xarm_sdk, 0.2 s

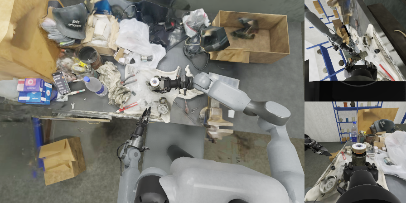R 452 261 84, -6 87 -49, 100 7 0, 63. L 294 275 127, 94 -22 -27, -16 42 -89, 51. Camera 185 239 1065, 17 2 -99, 12 -99 0
right.set_servo_cartesian([451.8, 260.6, 84.5, 179.8, -60.4, 94.4])
right.set_gripper_position(599)
left.set_servo_cartesian([293.6, 275.2, 127.2, -106.7, 21.3, -109.2])
left.set_gripper_position(481)

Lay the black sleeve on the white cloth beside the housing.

right.set_servo_cartesian([451.8, 260.6, 84.5, 179.9, -60.4, 94.3])
right.set_gripper_position(535)
left.set_servo_cartesian([274.4, 273.7, 112.1, -117.8, 40.2, -121.6])
left.set_gripper_position(477)
